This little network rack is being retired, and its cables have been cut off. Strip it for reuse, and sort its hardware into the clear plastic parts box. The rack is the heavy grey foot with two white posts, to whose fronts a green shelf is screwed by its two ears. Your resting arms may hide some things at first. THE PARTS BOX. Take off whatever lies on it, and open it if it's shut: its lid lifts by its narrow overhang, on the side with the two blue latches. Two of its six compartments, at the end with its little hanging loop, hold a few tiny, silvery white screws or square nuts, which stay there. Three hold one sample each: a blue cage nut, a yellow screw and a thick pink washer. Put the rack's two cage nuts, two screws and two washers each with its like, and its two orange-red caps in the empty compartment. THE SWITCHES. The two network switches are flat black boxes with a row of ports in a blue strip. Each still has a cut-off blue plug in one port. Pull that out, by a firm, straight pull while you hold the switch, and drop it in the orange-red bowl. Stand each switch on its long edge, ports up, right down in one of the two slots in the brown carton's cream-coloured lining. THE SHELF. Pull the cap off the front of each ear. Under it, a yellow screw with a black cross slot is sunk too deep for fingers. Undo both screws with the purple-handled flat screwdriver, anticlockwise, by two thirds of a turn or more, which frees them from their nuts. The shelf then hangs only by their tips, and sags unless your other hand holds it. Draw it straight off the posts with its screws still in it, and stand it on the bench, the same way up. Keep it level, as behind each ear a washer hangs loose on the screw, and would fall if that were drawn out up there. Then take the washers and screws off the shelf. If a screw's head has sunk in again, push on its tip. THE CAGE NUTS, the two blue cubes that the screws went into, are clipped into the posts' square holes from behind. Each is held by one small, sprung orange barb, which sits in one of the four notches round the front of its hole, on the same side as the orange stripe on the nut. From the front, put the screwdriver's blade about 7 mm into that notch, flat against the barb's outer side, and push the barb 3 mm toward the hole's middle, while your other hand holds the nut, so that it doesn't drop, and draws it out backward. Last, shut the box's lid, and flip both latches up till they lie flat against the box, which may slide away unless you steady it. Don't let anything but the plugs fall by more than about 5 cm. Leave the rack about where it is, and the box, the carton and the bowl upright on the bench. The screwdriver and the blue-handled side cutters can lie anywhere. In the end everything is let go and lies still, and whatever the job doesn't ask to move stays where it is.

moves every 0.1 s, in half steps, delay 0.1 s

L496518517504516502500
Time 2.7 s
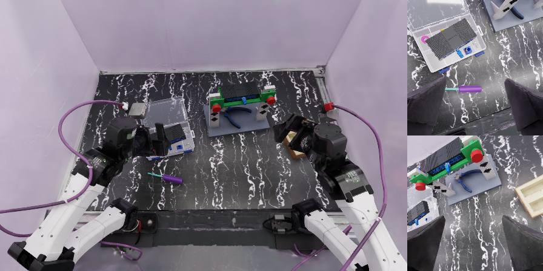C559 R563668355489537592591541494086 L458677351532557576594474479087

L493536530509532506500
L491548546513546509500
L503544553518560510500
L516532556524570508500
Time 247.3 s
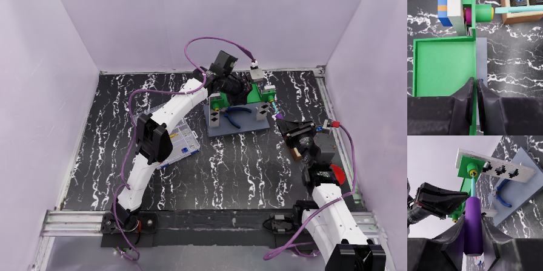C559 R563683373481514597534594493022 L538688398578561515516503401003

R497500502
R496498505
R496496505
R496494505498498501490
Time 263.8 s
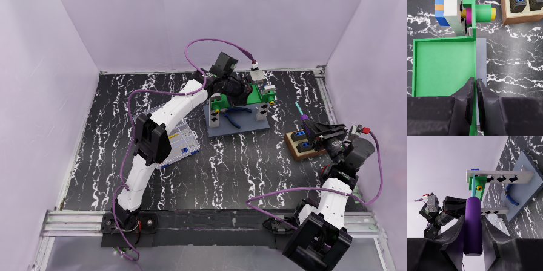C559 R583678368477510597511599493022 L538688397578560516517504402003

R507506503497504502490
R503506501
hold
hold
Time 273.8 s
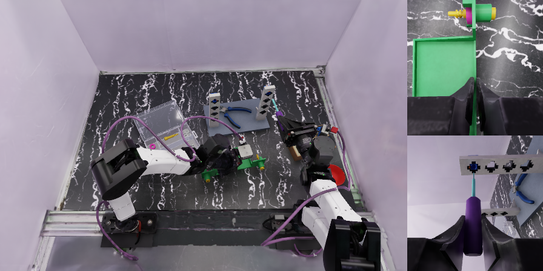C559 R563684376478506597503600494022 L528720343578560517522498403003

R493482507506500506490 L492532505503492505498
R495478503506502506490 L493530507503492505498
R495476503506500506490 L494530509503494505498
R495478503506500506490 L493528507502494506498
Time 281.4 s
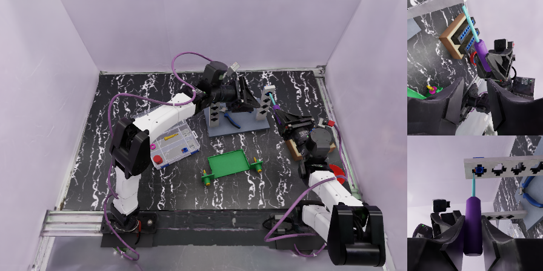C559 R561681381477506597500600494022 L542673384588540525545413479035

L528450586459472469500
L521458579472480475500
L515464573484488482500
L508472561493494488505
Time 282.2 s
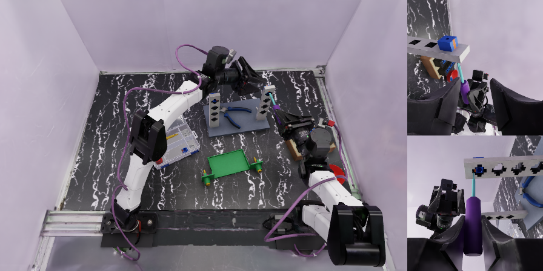C559 R561681381477506597500600494022 L548669404589533531533406503044

L497504537
L497516533
L498520530
L497514521
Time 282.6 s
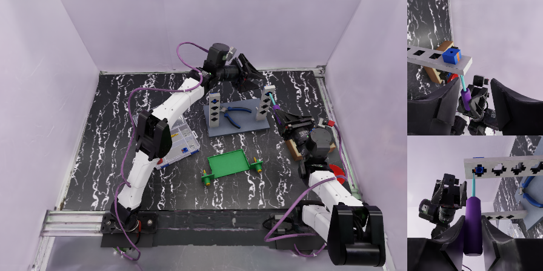C559 R561681381477506597500600494022 L549672410589533531533406505045

L497510514
L498504511505502497500
L498500508507502496500
L498502508507500496500
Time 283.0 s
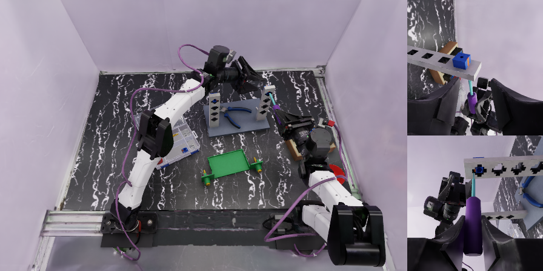C559 R561681381477506597500600494022 L549676411589535530534406507045

L498510511505500497500
L496512509505500497500
L496500509507500496500
L496502509507500496500
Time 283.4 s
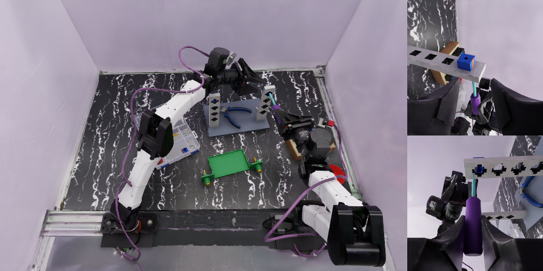C559 R561681381477506597500600494022 L549678411589535529534406507045

L496498509507500496500
L496492509508500495500
L496490509507500496500
L495488508507500496500
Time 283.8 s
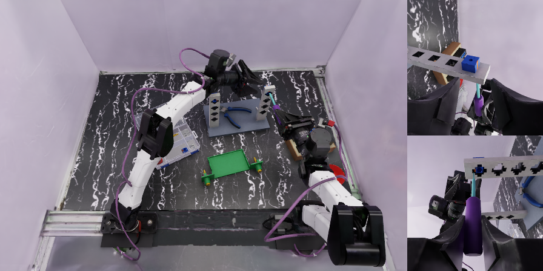C559 R561681381477506597500600494022 L549680411589535529534406507045

L495486508507500496500
L495486508507500496500
L495486508507500496500
L495488508505500497500
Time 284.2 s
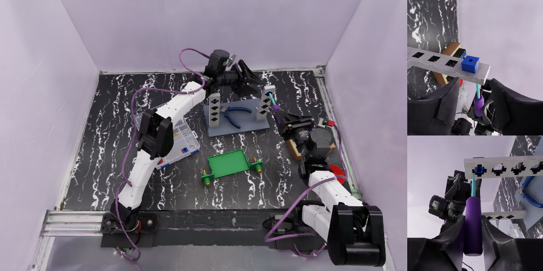C559 R561681381477506597500600494022 L549680411589534529534406506045

L496490505
L498492501
L500494500
L501494497
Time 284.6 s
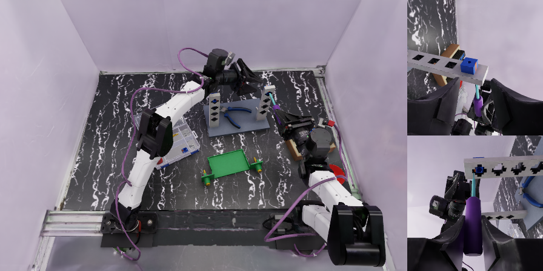C559 R561681381477506597500600494022 L548679412590533530533406505045

L501496497
L501496497
L501496497
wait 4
L501496497
hold
R501500502 L503502501
R500500504 L506508501
R499500506 L508514502498498501500
R498498508 L511520502
R499498510498500501490 L512526504
R502498511 L513532506497498502500
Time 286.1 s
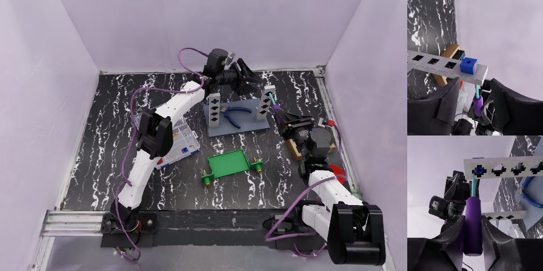C559 R561681381477506597500600494022 L549679412590532530533406504045

R500498507 L516536506495498503500
R500502504 L519538507496498505500
R499504503 L521538508496498505500
R500504504 L523536507495498503500
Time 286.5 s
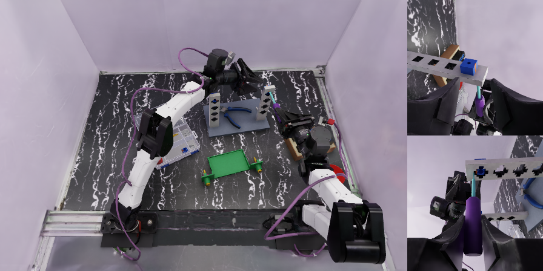C559 R561680382477506597500600494022 L549680413590532530532405504045

R502504503 L522532505495498503500
L521528503495496503500
L519526504495496503500
L519526504495496503500
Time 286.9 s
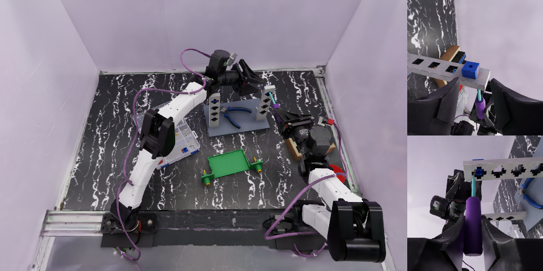C559 R562681382477507597500600493022 L551681413590532530532405503045

L520528506495496503500
L520530506493496504500
L519532507493496504500
L519532504492496505500
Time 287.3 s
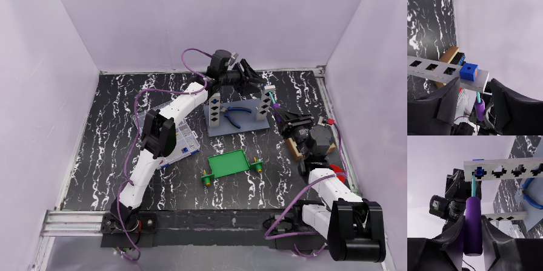C559 R562681382477507597500600493022 L552681413590531530532405502045

L518532503492496505500
L518532503493496504500
L518532503493496504500
L519534504493496504500
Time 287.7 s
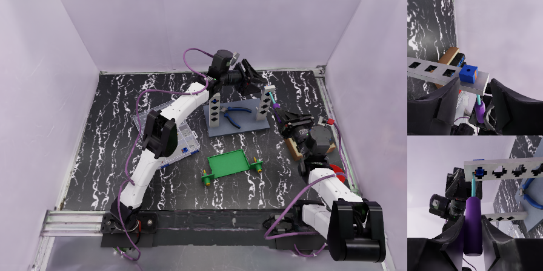C559 R562681382477506597500600494022 L553681413590531530532405502045

L518532505493496504500
L515532505493496504500
L511532502492496505500
L511530502490496504500
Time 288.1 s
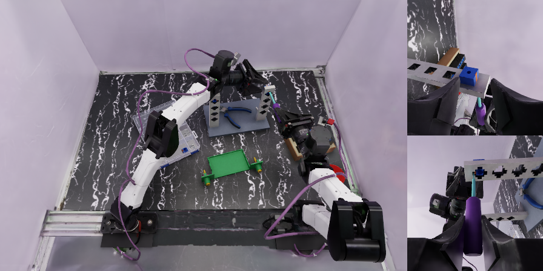C559 R562681382477506597500600493022 L554681414590532531532405502045

L511528502492496503500
L511528502492498503500
L510526501493498504500
L507520500495498503500
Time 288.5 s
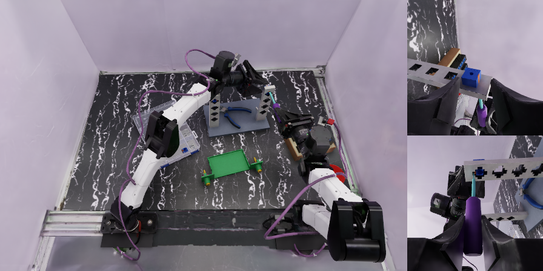C559 R562681382477506597500600493022 L555683414589532531533406503045

L503510501
hold
L498494501
L498492501
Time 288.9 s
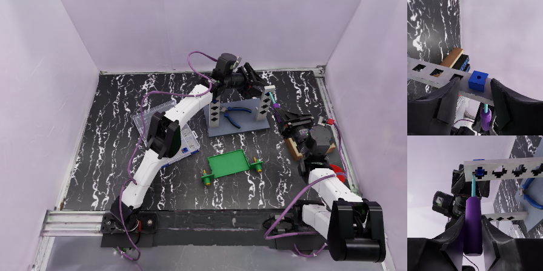C559 R562681382477506597500600494022 L556686414589535530535406506045

L498492501
L498494501
L498492501
L498494501
L498494501
L498494501
L498494501
R498500501 L499494498
R498498504 L501492497
R499498506 L502492496
R500496507 L501492494
R500496507 L503492493
R499496506 L504490491
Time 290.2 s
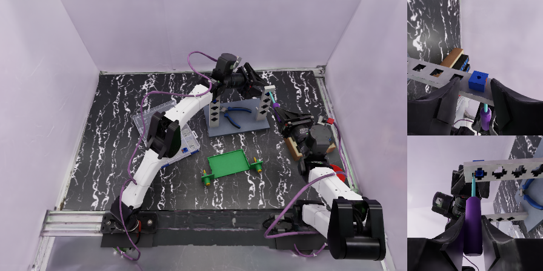C559 R562681383477507597500600493022 L556686414589535531535406506045

R500496504 L502490492
R499496503 L502490492
L502492492
L504492491
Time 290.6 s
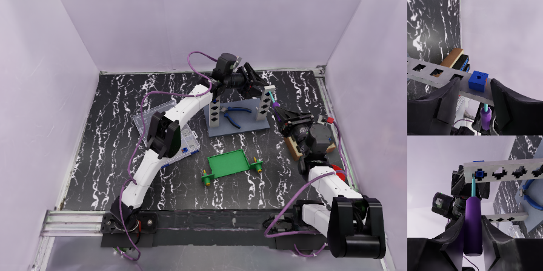C559 R561681384477507597500600493022 L556686414589535531535406506045

L502492492
L503488493
L503482493
L503484493
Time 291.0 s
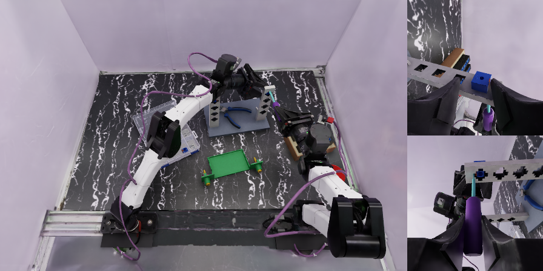C559 R561680384477507597500600493022 L556687413588535531535407507045

L501484494
L500484496
L500488496
L501492494
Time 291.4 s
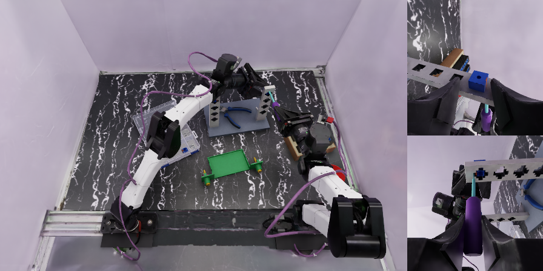C559 R561680384476506597500600493022 L556686413588535532535406506045

L501498494
L501504497
L499506498
L499506498
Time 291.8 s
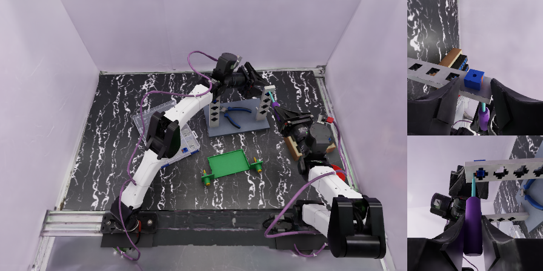C559 R561680384476506597500600493022 L556684413588534532534406506045

L499506498
L499506498
L499506498
L501506497
L499504498
L501504497
R501500502 L501506497497502499485
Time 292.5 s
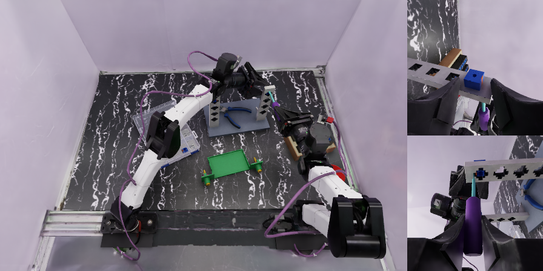C559 R561680384476506597500600493022 L556684413589534532534406505045

R501500502497500499490 L501508497497502499484
R500500504 L501510497498502501473
R500500504 L501510494498502501482
L502504496500502500488
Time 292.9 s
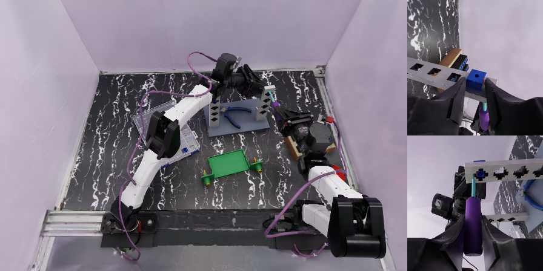C559 R561680384477507597500600493022 L556685413589534531534406507027

L502504496500502500489
L502504496500502500489
L502504496
L502504496
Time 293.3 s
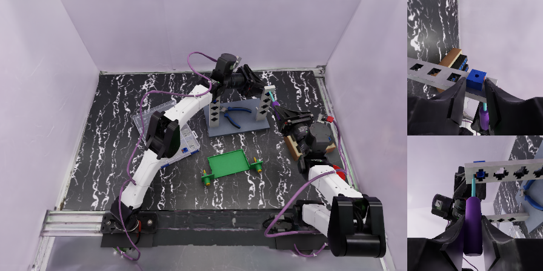C559 R561680384477507597500600493022 L556685413589534531533406506027

L502504496
L502504496
L502504496
L502504496
L502504496
L502502496
L502502496
L502504496
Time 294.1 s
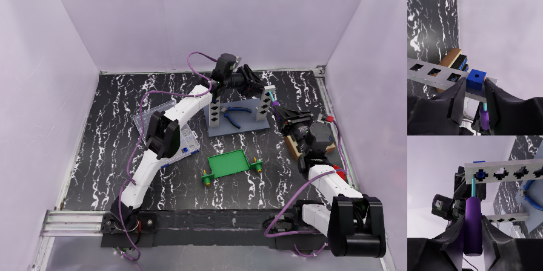C559 R561680384477508597500600492022 L556685413589533531533406506027

L501502497
L501502497
L501502497
L501504497
R500506500
R500510500
R500512500
R500514500
R501516497
R500520496
R501524497
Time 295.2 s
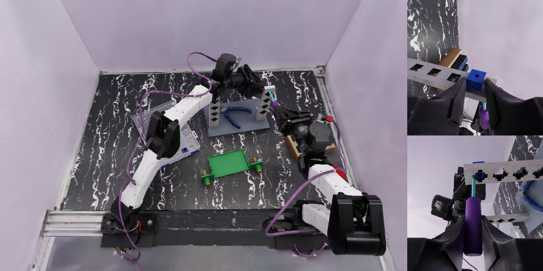C559 R561681385477507597500600492022 L556685413589533531533406506027

R500526496
R501524497
R501524497
R501524497
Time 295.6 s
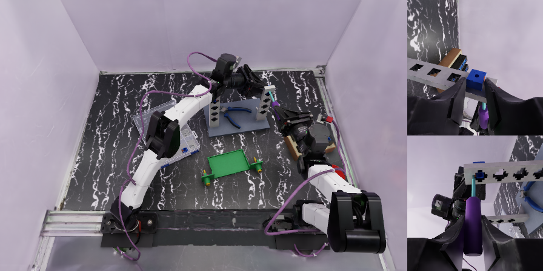C559 R561681385477506597500600494022 L556685413589533531533406506027

R500524496
R498522497
R500522496
R501522497
R501522497
R501522497
R500522496
R501522497
R500522496
R500522496
R500524496
R500526493
R500528493
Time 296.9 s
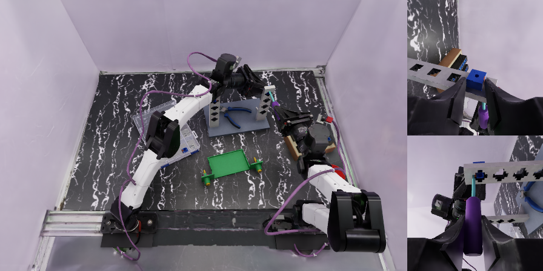C559 R561681385477505597500600495022 L556685413589533531533406506027

R500528493493500500490
R500530493493500500490
R500532493491500501490
R500532493491500501490
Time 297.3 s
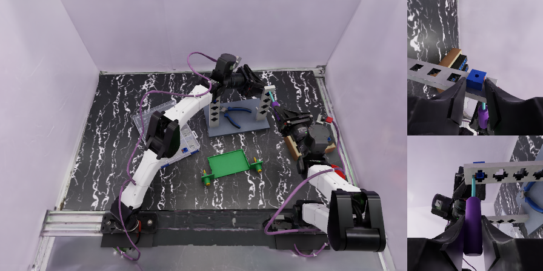C559 R561681385477505597500600495022 L556685413589533531533406506027

R500532493490500499490
R500532493490500499490
R500532493490500499490
R500530493491500501490
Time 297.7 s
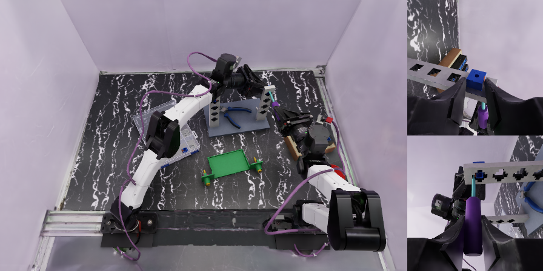C559 R561682385477505597500600495022 L556685413589533531533406506027

R500526496493500500490
R500524496493500500490
R499524498491500501490
R501522497490500499490
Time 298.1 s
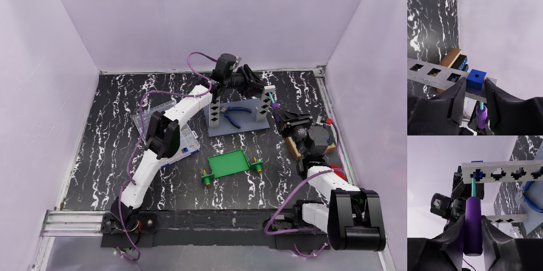C559 R561682384477504597500600496022 L556685413589533531533406506027

R500522500490500499490
R500522500490500499490
R499520498490500499490
R502520499491500501490
R502518499493500500490
R500518500493500500490
R499518498493500500490
R499518498493500500490
R500516500493500500490
R500516500493500500490
R500516500493500500490
R500514500493500500490
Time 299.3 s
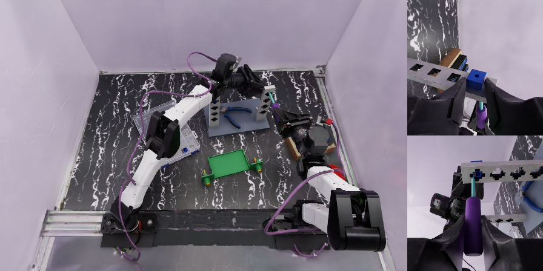C559 R561683384477505597500600495022 L556685413589533531533406506027

R500512500
R500510500
R500508500
R500508500
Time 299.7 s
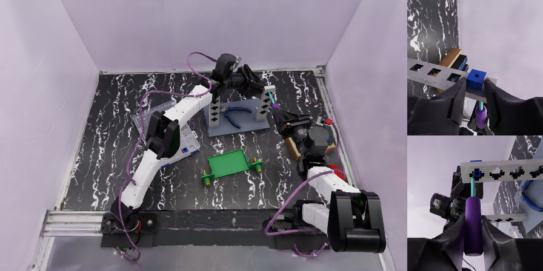C559 R561683384477505597500600495022 L556685413589533531533406506027

R500508500
R500508500
R500506500
R500508500
R500508500
R500508500
R500506500
R500506500
R500506500 L501500502499500503504
R499506498 L500500504
R499506498 L500500507
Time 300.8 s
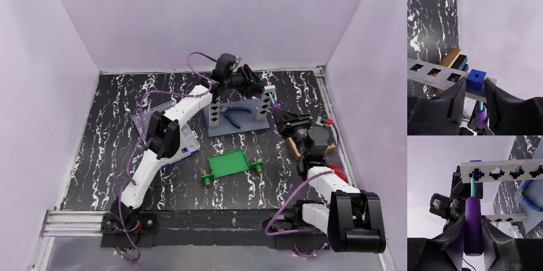C559 R561683384477506597500600494022 L556685413589534532533406506027

R499506498 L500498512
R500506500 L500498514
R500508500 L499500517
R500508500 L498500515
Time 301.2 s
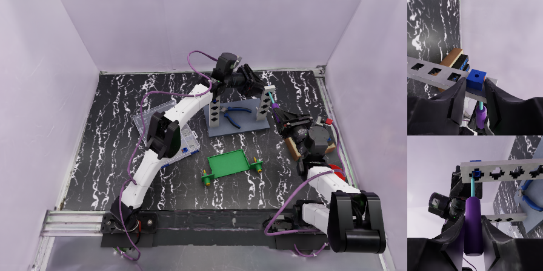C559 R561683384477506597500600494022 L556685413588535531535407506027

R500508500 L498500515
R500506500 L498500515
R499508498 L498500515
R499506498 L498500515
R500506500 L498500515
